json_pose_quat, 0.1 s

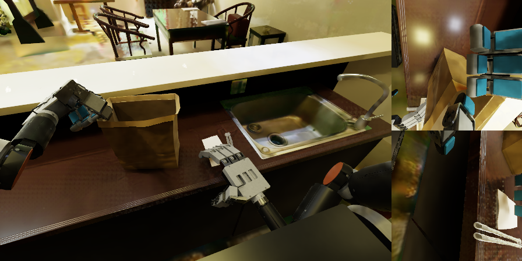R 449 -201 -16, 25 22 -94, -91 39 -14, 140, tips -101 -34 149, -163 -200 128, -133 -217 126, -105 -237 123. L 625 98 240, -1 -50 -86, 84 47 -28, 0, tips -103 77 127, -76 78 102, -50 90 94, -25 104 83. Base. Head -18 42. Camera 124 -17 583, 71 -23 -67, -31 -95 0
{"right": {"position": [0.449, -0.201, -0.016], "rotation": [0.166, -0.550, 0.819, 0.023], "gripper": 0.140, "thumb": [-0.101, -0.034, 0.149], "index": [-0.163, -0.200, 0.128], "middle": [-0.133, -0.217, 0.126], "ring": [-0.105, -0.237, 0.123]}, "left": {"position": [0.625, 0.098, 0.240], "rotation": [0.120, 0.460, 0.849, -0.231], "gripper": 0.000, "thumb": [-0.103, 0.077, 0.127], "index": [-0.076, 0.078, 0.102], "middle": [-0.050, 0.090, 0.094], "ring": [-0.025, 0.104, 0.083]}, "base": [0.000, 0.000, 0.000], "head": [-0.313, 0.730]}

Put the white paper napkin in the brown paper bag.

{"right": {"position": [0.451, -0.204, -0.030], "rotation": [0.165, -0.549, 0.819, 0.021], "gripper": 0.142, "middle": [-0.135, -0.220, 0.124], "ring": [-0.107, -0.240, 0.120]}, "left": {"index": [-0.077, 0.079, 0.102], "middle": [-0.049, 0.089, 0.093], "ring": [-0.025, 0.104, 0.082]}, "head": [-0.312, 0.728]}
